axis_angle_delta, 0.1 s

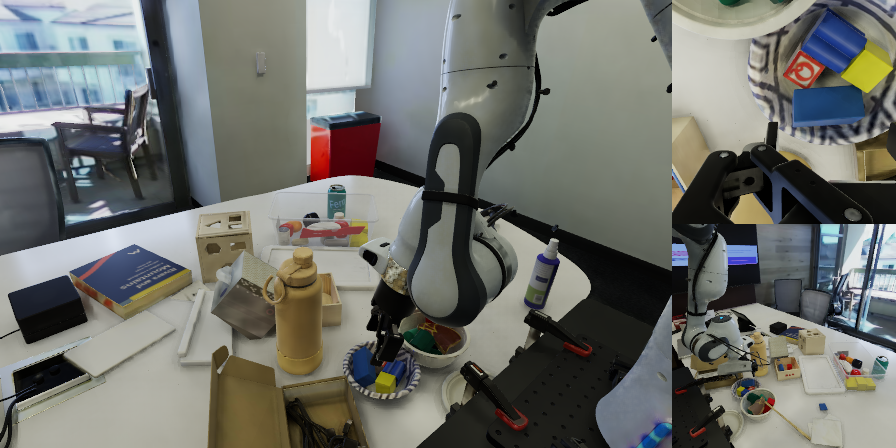R 403 87 90, 22 12 -97, -77 63 -10, 79. Camera 31 519 634, 67 -59 -46, -65 -76 3

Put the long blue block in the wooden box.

position: 0.2 0.2 -1.6; rotation: 0.49 0.50 0.71 0.5; gripper: 7.8
